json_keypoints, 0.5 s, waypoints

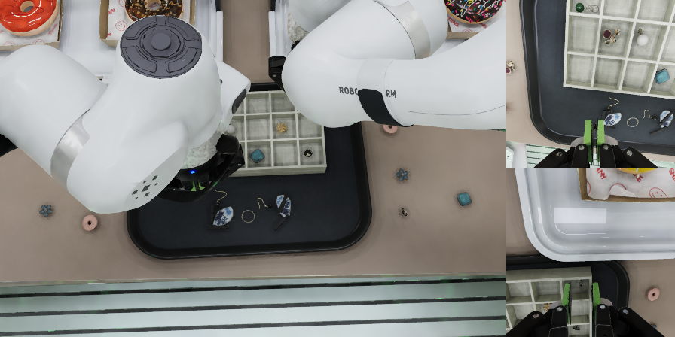R 432 -89 46, -1 0 -100, -2 -100 0, 26. L 287 76 70, 0 0 -100, 18 -98 0, 5. Camera -3 3 866, 37 0 -93, -2 -100 -1
{"right": {"points": [433.0, -88.9, 166.4, 432.7, -66.0, 46.4, 431.9, -111.9, 46.4]}, "left": {"points": [287.2, 75.7, 190.1, 289.6, 63.5, 70.1, 285.1, 88.1, 70.1]}}

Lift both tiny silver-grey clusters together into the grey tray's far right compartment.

{"right": {"points": [338.2, -210.1, 181.8, 338.0, -182.1, 61.8, 337.0, -238.3, 61.8]}, "left": {"points": [401.9, -40.1, 189.6, 403.2, -49.8, 69.5, 400.6, -29.8, 69.6]}}
